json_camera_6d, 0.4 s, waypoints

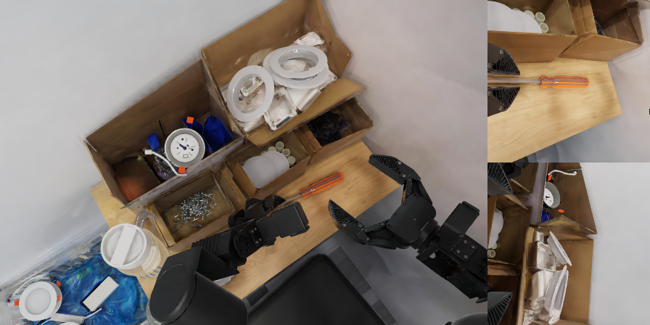R 177 17 635, -70 -58 43, 70 -68 22, 108. L 78 96 762, 48 -18 86, 41 91 -4, 16. Camera 816, 1 -31 -95
{"right": {"position": [0.177, 0.017, 0.635], "rotation": [-0.170, -0.451, -0.876, 0.698, -0.682, 0.216], "gripper": 0.108}, "left": {"position": [0.078, 0.096, 0.762], "rotation": [0.771, -0.375, -0.514, 0.415, 0.909, -0.042], "gripper": 0.016}}

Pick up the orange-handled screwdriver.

{"right": {"position": [0.177, 0.017, 0.635], "rotation": [-0.170, -0.451, -0.876, 0.698, -0.682, 0.216], "gripper": 0.107}, "left": {"position": [0.094, 0.088, 0.807], "rotation": [0.772, -0.376, -0.513, 0.414, 0.909, -0.043], "gripper": 0.016}}
